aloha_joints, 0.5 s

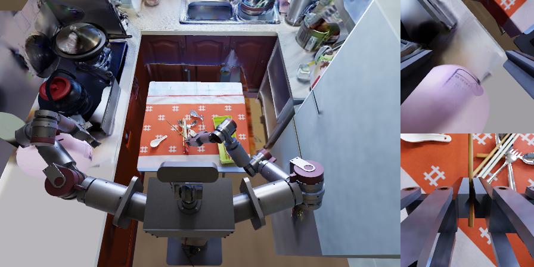R joints 146 -104 -109 -81 15 100 3, 388 34 87, 38 41 -83, 72 -69 -1, 4. L joints -9 29 -52 -124 -117 130 -44, 299 484 275, 27 2 -96, -66 -72 -20, 82. Camera -200 -30 1222, 49 0 -87, 1 -100 1
[-0.165, 0.503, -0.912, -2.160, -2.039, 2.277, -0.761, 1.00, 2.550, -1.815, -1.899, -1.411, 0.255, 1.738, 0.058, 0.05]

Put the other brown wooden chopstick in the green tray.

[-0.165, 0.503, -0.912, -2.160, -2.039, 2.277, -0.761, 1.00, 2.408, -1.704, -1.925, -1.880, 0.093, 2.111, 0.384, 0.00]
